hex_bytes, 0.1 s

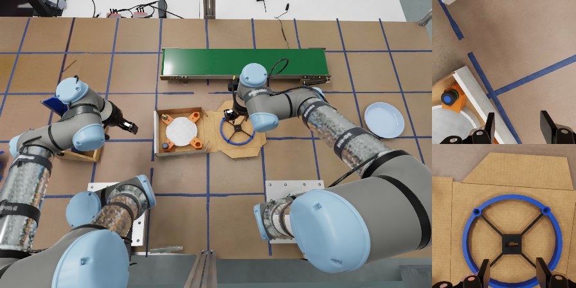R 109 886 398, 0 100 0, 98 0 19, 52. L -336 850 338, 15 99 1, -90 13 42, 53. Camera 987, 1 95 31, 100 -1 0

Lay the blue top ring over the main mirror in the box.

7F580A8AD8008008006767F98017F98007F9809684
